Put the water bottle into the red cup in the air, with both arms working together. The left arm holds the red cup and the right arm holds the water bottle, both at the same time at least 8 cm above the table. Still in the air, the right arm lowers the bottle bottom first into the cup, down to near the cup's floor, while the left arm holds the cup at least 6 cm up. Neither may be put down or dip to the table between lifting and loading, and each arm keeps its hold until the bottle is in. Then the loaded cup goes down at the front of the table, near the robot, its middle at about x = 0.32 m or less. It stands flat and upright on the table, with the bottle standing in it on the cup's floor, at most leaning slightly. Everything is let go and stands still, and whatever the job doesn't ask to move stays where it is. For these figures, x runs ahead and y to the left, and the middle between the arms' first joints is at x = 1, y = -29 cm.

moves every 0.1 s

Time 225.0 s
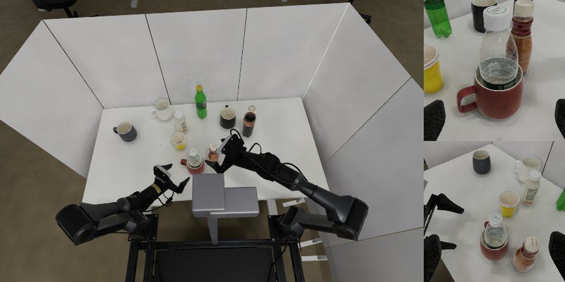C560 R497691348430554547556500583099 L458739346553545571579502439099

L500496501
L500497501
L500498500
hold
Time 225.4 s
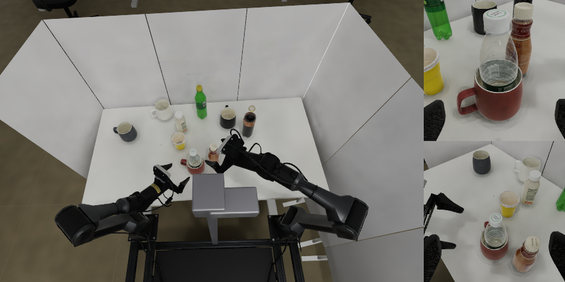C560 R497691348430554547556500583099 L458738346554545572579502439099

hold
hold
hold
hold
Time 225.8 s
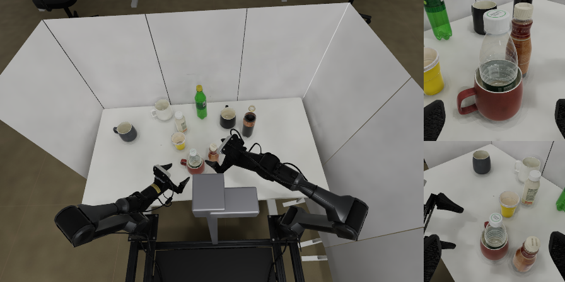C560 R497691348430554547556500583099 L458738346554545572579502439099

hold
hold
hold
hold
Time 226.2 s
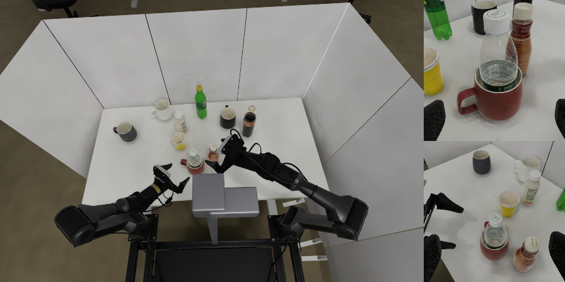C560 R497691348430554547556500583099 L458738346554545572579502439099

hold
hold
hold
hold
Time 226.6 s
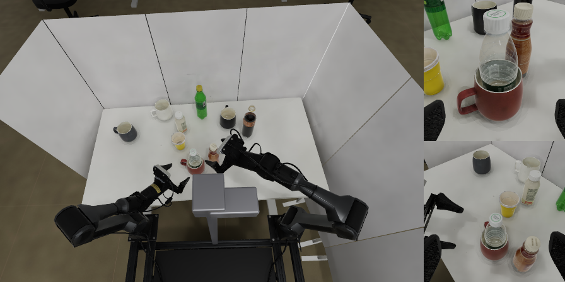C560 R497691348430554547556500583099 L458738346554545572579502439099

done
